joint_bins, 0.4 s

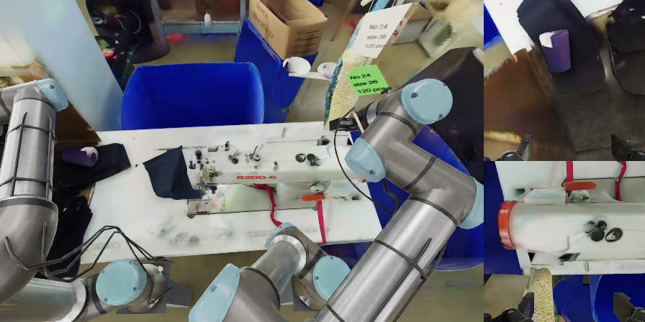R joints 46 -127 111 -96 -70 -41, 375 -352 883, 50 -1 -87, -2 100 -2, 88. L joints 111 -91 96 -117 -74 -50, 463 701 814, 24 39 -89, -95 30 -12, 88. Camera -82 -25 1459, 52 -2 -86, -1 -100 2

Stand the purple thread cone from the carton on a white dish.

128 128 128 128 128 128 255 129 128 128 127 127 128 255
